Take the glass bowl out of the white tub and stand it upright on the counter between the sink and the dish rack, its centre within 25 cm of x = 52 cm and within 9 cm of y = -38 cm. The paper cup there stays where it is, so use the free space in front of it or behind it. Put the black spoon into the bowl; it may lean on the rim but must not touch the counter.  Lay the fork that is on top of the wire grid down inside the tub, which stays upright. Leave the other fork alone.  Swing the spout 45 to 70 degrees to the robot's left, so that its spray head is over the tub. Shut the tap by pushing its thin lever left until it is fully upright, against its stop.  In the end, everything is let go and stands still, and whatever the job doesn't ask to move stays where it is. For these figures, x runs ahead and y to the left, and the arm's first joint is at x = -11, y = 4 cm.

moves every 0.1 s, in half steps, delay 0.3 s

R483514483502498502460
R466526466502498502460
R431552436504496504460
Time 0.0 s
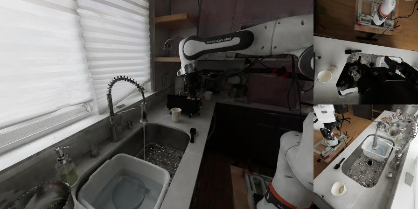C521 R555567419519596480466487407084e624504348

R407570411506496506468
R392582390506496508477
R388586382505498510486
R390586380505498510495
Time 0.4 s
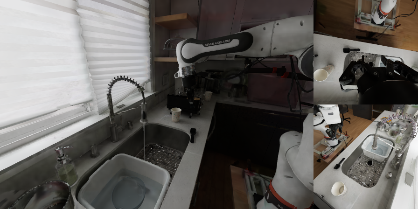C521 R547573413519596481469488406054e623504347

R392586384505498510500
R390588386505498510500
R388590388505498510500
R386590390505498510500
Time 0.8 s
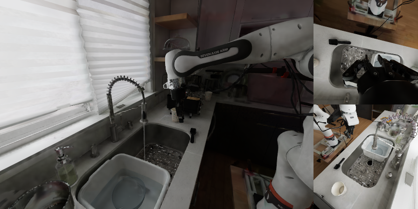C521 R532584398517597485473490404040e621504345

R386590392506498508500
R384590393506498508500
R382592393504498508500
R379598399504498508500
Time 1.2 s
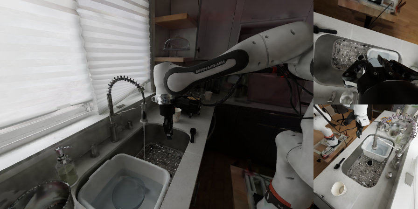C521 R515598380512599489477492403040e615505344

R377600405504498508500
R372606417506498508500
R368612427506498508500
R367620441508496508500
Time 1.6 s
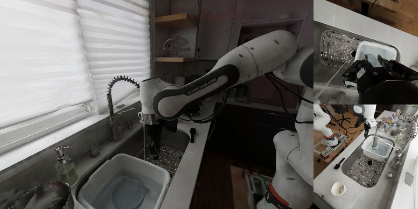C521 R497614361508599493481495402040e602509343

R366628453510496507500
R370632467510496507500
R371636477510496507500
R390616488508498506500
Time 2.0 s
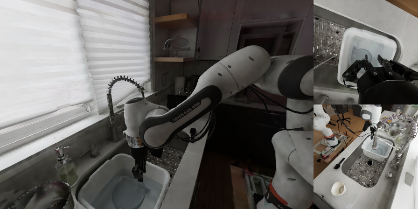C521 R480631350504600495485495401040e587517343

R406594495508498504500
R436554502506500504500
R456522506506500502500
R471502508506502502500
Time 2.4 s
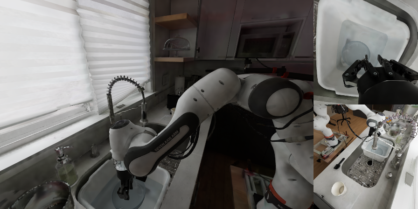C521 R466650345501600497487497401040e573528343

R481492509506502502500
R488492507
R492496506
R494498506
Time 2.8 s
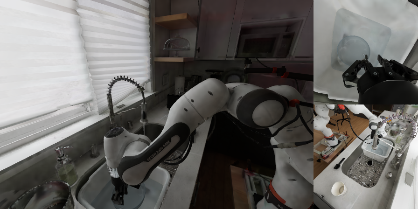C521 R462654345500600498488498401040e568534343

R498502504
R500502504
hold
hold
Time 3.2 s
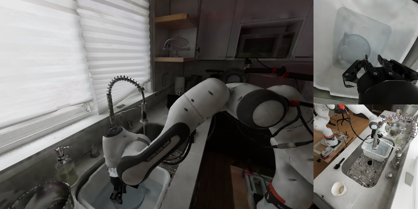C521 R460653346499600500487500401040e568534343

hold
hold
hold
hold
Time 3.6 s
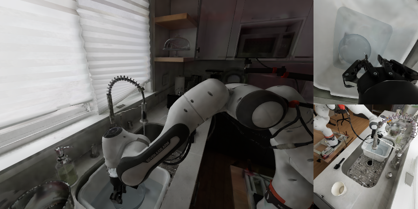C521 R460653346500600500487500401040e568534342

R504524498500496500500
R506550498500492500500
R508584498500488500500
R506610498498482502500
R504616500498484504500
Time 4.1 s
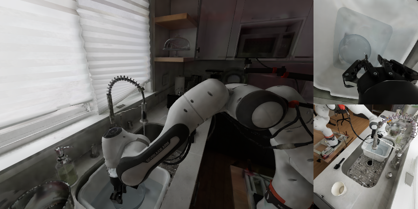C521 R461655346501600500487501401040e566536343

R502610500498486504500
R498588502498490504500
R494566504498492506500
R488536503498492506500
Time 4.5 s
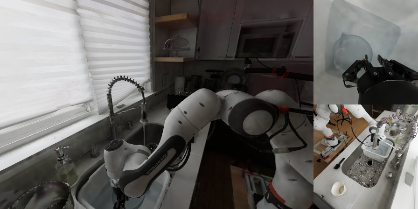C521 R462669346502600501492501400040e563541343

R488514503498494506500
R488502503498494506500
R488498503498494506500
R490498503498494506500
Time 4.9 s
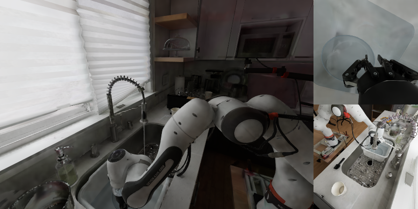C521 R463679346503600501493501400040e560546343

R492500504498494504500
R496500504
hold
hold
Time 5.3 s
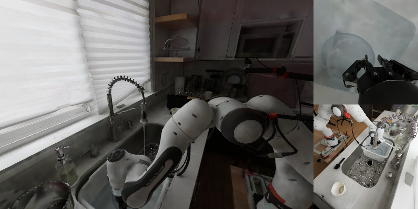C521 R462679346501600501495501400040e560547343

hold
R502502494
R502502492
R502500494
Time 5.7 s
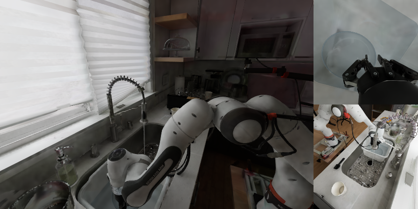C521 R462679347500600501496501400040e560547344

R502500496
hold
hold
hold
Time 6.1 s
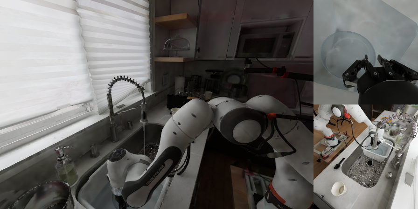C521 R462679346500600500497500400040e560547344

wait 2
R502500498500502500460
R502498498500502500460
R500498498500502500463
R500498500500502500472
R500498498500500500481
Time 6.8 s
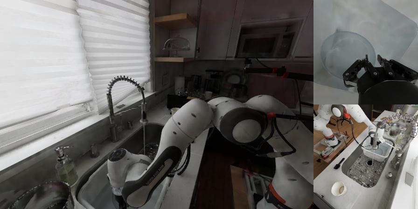C521 R462679346500600500496500400028e560547344

R500498498500500500484
R500498498500500500484
R500498498500500500484
hold
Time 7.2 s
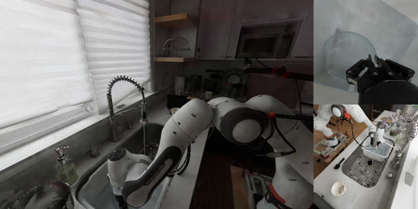C521 R462679346500600500496500400016e560547344

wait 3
R502478498
R502456498
R502424498
R506398498500500500485
R510368499500500498487
R516350497500500496490
R520334497500500496494
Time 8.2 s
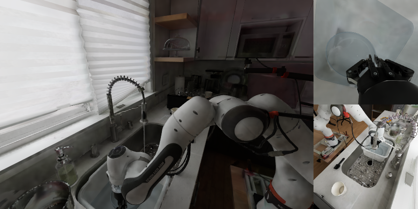C521 R460672346498600500496500400010e562543344

R520322501502498496495
R522312507502498496495
R526306509502498496495
R540316508
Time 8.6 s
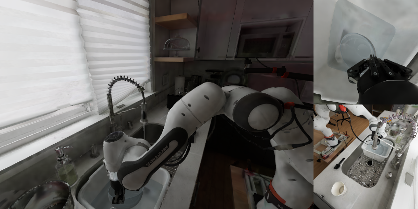C521 R460655345499600499495499400005e567535343

R552326509
R556360509
R558392509
R545432511
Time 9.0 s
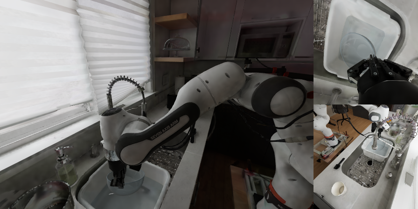C521 R463627345500600499494499400005e577524342

R531462512
R519478511
R513484513
R509482513
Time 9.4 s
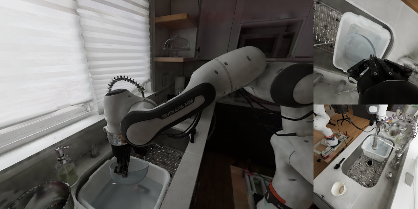C521 R468615344500600499495499400005e584518341

R505478512
R505478512
R505482512
R503488510
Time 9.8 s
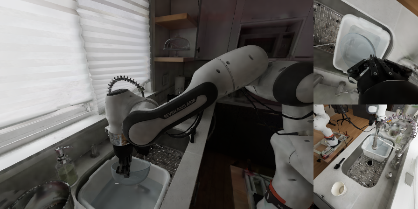C521 R470615344500600499495499400005e586517341

R502498506
R500504504
R498506502
R498506502
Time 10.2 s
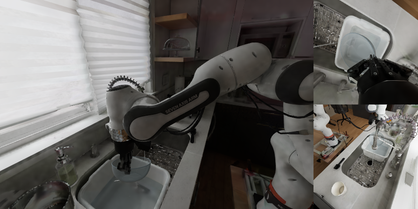C521 R470612346500600499496499400005e587516341

R496504502
R496504502
R496504502
R496504502
R496504502
R496502500
R496502500
R496502500
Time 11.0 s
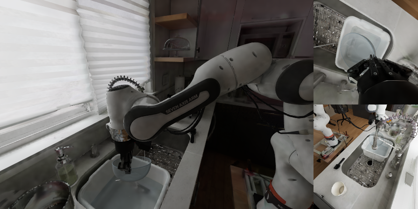C521 R471613346501600500496500400005e587516341

R496500498
R494500498
R494498498
R494498498
R519494513510500503495
R544490530518498503495
R591484555534496504495
R634474574546494505495
R667464589552494507495
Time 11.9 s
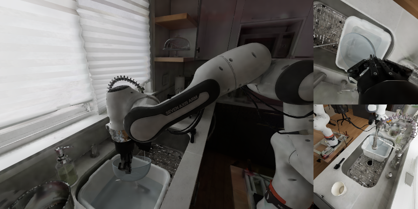C521 R471613347501600502497502400005e588516341

R685458596552492509495
R688458609546492509495
R684460618540492508495
R669462630530494508495
